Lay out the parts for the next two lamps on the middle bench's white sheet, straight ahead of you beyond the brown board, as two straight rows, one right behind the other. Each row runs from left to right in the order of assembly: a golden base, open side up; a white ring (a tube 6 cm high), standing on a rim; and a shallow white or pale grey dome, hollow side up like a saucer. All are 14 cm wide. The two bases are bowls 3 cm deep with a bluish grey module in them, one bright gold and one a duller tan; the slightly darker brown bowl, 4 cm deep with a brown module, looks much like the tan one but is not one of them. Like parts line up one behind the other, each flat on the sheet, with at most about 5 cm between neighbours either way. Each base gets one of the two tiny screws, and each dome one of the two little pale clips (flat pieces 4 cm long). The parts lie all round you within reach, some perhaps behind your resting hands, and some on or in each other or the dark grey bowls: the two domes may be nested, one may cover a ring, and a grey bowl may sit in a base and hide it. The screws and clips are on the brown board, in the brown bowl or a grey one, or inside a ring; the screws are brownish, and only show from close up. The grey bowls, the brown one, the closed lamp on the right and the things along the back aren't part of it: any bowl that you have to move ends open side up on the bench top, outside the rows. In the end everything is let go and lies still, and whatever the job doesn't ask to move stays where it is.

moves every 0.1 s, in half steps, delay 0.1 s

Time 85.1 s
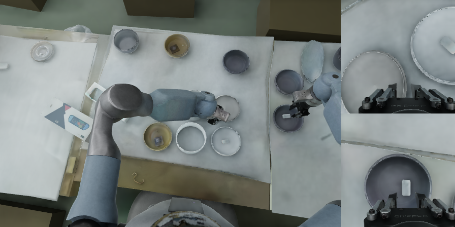C572 R629770332499600499492501600035e626659251 L548780330535593509450526418027e452655306

L503498497
L503500497
hold
hold
hold
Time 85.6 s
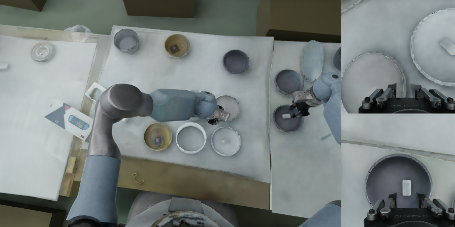C572 R629770332499600499492501600035e626659251 L549780330535593508450526418028e451655306

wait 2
R499514501 L494470500
R499526501 L489440500
R497532497 L489430503
R500532497 L469446500
R500532500500498500500 L445460498
R501532499 L436468501e434476495
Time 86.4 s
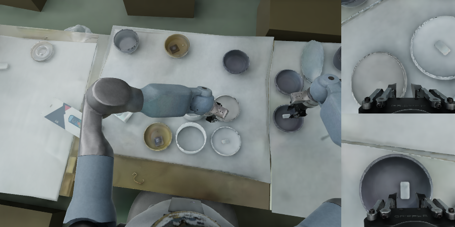C572 R629775333499600500492500600035e624661253 L544768330536593508450526417028e444647306

R501528496 L435476496e435480493
R501524496 L435478493
R501520496 L436478498
R501514496 L431484498
R501512496 L428486498
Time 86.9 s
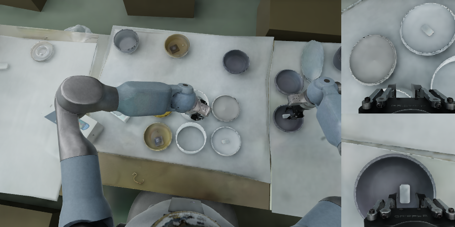C572 R629780334499600500492500600035e622664254 L529762330536593508450526417028e429641305

R500510497 L428488498
R499508496500498500465 L429490496501502501505
R500504497500498500465 L428490495501502501505
R499504496500498500476 L429492496
R500502494499498499482 L431492498
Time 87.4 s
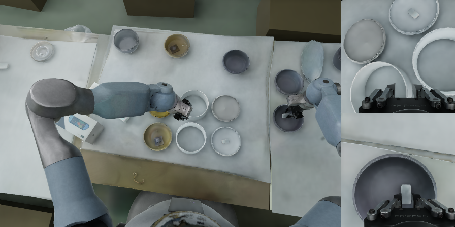C572 R629782334499600500492500600019e622665254 L509759330536593508450527418032e413635299

R500502494499500499482 L428492498
R501502496499500501482 L428492498
R501502496 L429492499
R501502496 L428492498
L429492499
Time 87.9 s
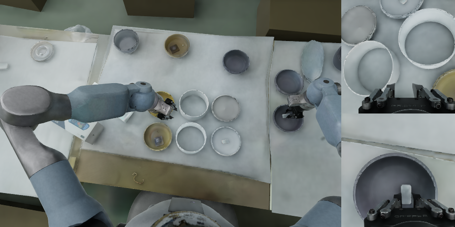C572 R629782333499600500491500600019e622664254 L492756330536593508449527418032e400631292

R499480499 L429492496
R499458499 L428492498
R500444508 L429492499
R498440513 L429492499500498500505
R496440510 L426492499500500500505e454500453
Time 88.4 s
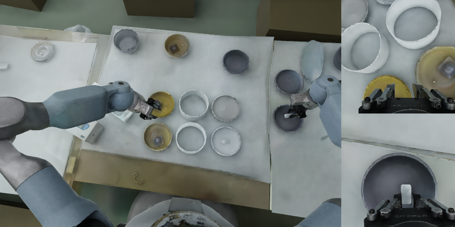C572 R629775332499600498491501600019e624662252 L474754330536593508449527418033e388629282

R498442510e513486485 L429494499
R498464510e507494490 L431492500
R497486508 L428490500
R499496504 L429492502
R500496506 L428492503
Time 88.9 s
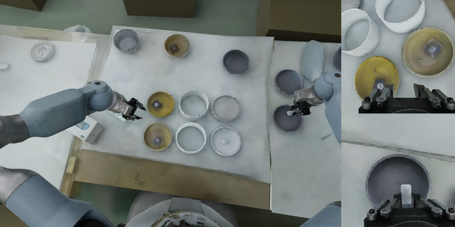C572 R629767332499600499491501600019e627659250 L456752329536593508449527418037e378629271

R500496506 L428492503
R500496506 L432492502
R500496506 L458494502
R501496504 L466496502
L466496500
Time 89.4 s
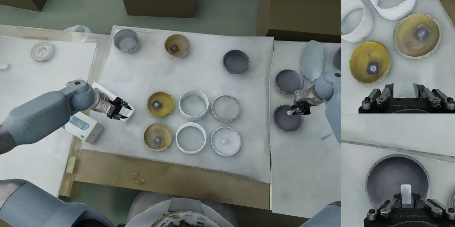C572 R629767333499600499491501600019e627659250 L442750330536593508449527418037e372629262

L463498499
L470498501
L476498501
L482500501
L484500501
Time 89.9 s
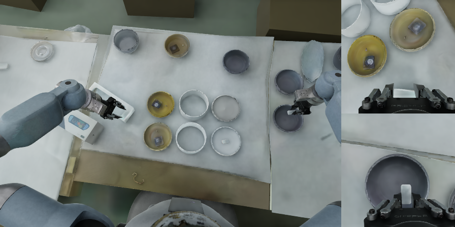C572 R629767333498600500491500600019e627659250 L435749330536593508449527418037e370630258

Re500488503 L484500498
Re501488504 L484500498
L486500500
L487500501
L492500500
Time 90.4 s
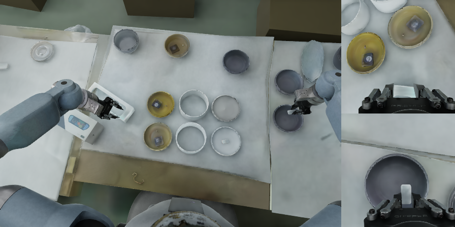C572 R629766333498600500491500600019e627657250 L432749330536593508449527418037e369630256

L496502499
hold
hold
hold
hold
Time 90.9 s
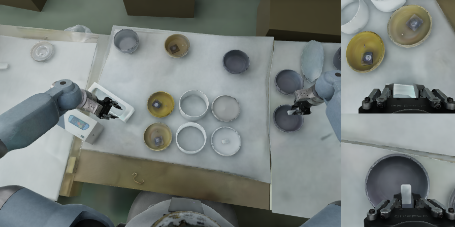C572 R629767333499600500491500600019e626657250 L432749329536593508449527418037e369630256

R469502505
R439504509
R426504510500496500490
R429504507
R432504508500496500490
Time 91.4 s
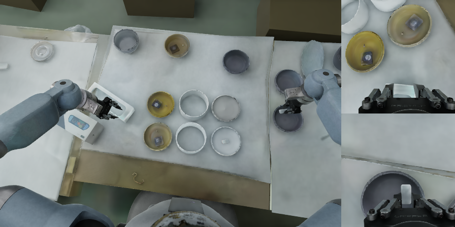C572 R618767335499600500491500600019e625658252 L431749329535593508449527418037e369630256

R435502508
R435504508
R432504508499498499490
R431504506
R433504506500496500490
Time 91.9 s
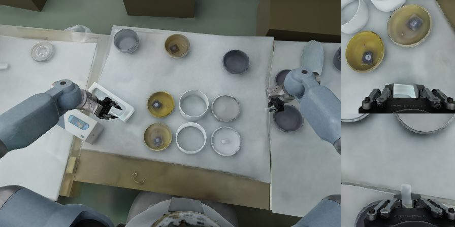C572 R601768337499600500490500599019e622659257 L431749329535593508449527418037e369630256

R433504506
R436504506
R433504506500496500490
R433506506
R433506506497496500490
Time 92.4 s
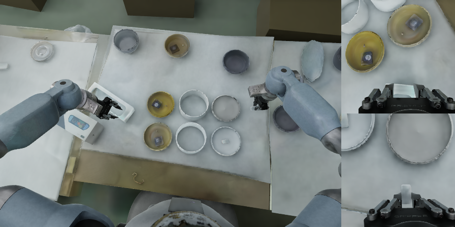C572 R585768340499600500488499599019e617661262 L431749329535593508449527418037e369630256

R433506503
R435506505e473518521
R438506505500498500490e474518519
R433506506
R435506508
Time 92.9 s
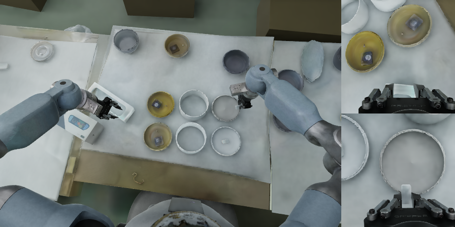C572 R568770342499600500486500599019e610664269 L431749329535593508449527418037e369630256

R435508508500496500490
R459522504
R482534501
R493536498
R493528498
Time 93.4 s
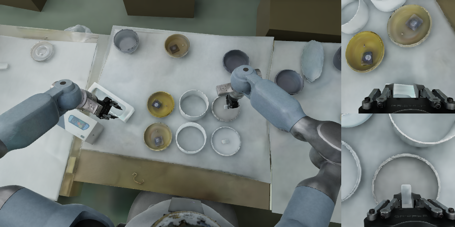C572 R556774344499600500484500599019e604667273 L432749329535593508449527418037e369630256

R493522498
R496520499
R496516499
R499514499
R501516499
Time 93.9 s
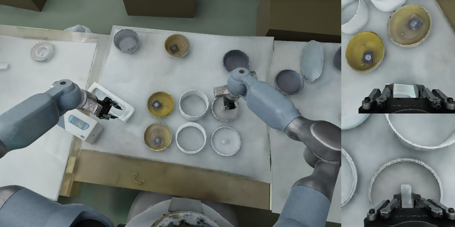C572 R554778344499600500484500599019e601670274 L432749329535593508449527418037e369630256

R503516497
R503514497
R503510497500500500517
R503508497500500500517
R503504497500500500514
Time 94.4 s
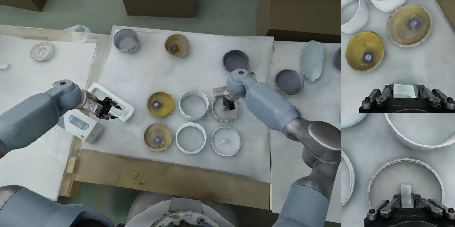C572 R554781344499600500484500599025e600671274 L431749329535593508449527418037e369630256

hold
hold
hold
hold
hold
R500458500
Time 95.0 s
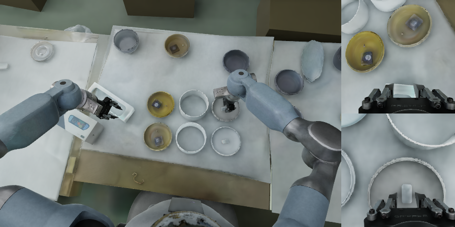C572 R555781344499600500484500599034e601670274 L431749329535593508449527418037e369630256

R500416500
R513396499
R523402486
R547418471
R557428464
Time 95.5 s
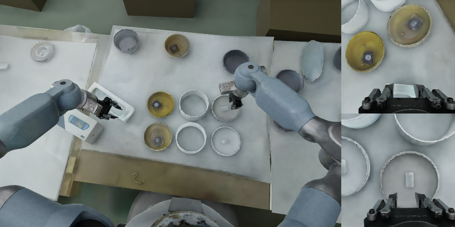C572 R560762341499600500485500599034e609662270 L431749329535593508449527418037e369630256

R564438457
R563440456
R564440457e550450446
R567438457e547448443
R539462476
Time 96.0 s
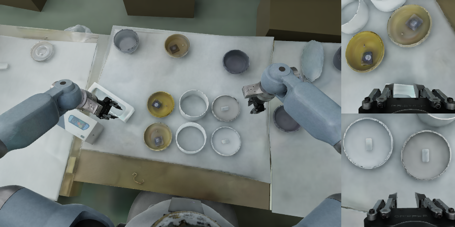C572 R577747330499600500485500599034e623652257 L431749329535593508449527418037e369630256

R507488490
R493500496
hold
hold
hold
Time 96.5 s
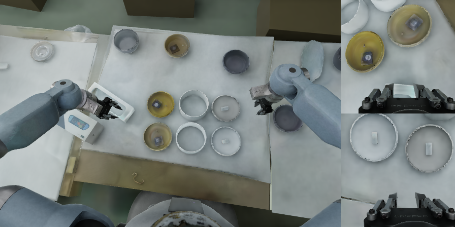C572 R581744328499600500485500599034e626649253 L431749329535593508449527418037e369630256

hold
hold
hold
hold
hold
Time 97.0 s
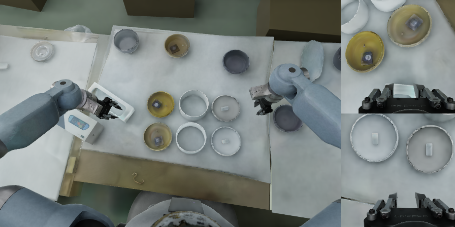C572 R580744328499600500484500599034e626649253 L431749329535593508449527418037e369630256

hold
hold
hold
hold
hold
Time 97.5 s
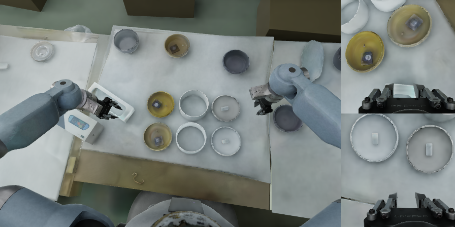C572 R580744328499600500484500599034e626649253 L431749329535593508449527418037e369630256

done
